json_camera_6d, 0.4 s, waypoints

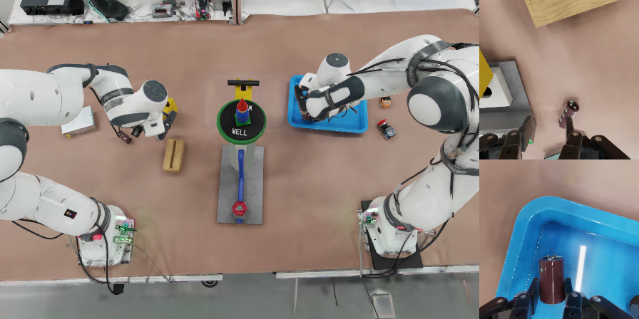R 304 -183 1242, 1 37 93, -21 -91 37, 29. L -388 -126 1143, -42 19 89, -34 87 -35, 38. Camera 1120, -2 -37 -93
{"right": {"position": [0.304, -0.183, 1.242], "rotation": [-0.978, 0.195, -0.072, -0.207, -0.907, 0.366], "gripper": 0.029}, "left": {"position": [-0.388, -0.126, 1.143], "rotation": [0.840, 0.453, 0.298, -0.344, 0.870, -0.354], "gripper": 0.038}}

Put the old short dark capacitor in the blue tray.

{"right": {"position": [0.301, -0.190, 1.250], "rotation": [-0.978, 0.196, -0.073, -0.209, -0.909, 0.360], "gripper": 0.000}, "left": {"position": [-0.425, -0.104, 1.151], "rotation": [0.715, 0.588, 0.379, -0.509, 0.809, -0.295], "gripper": 0.037}}
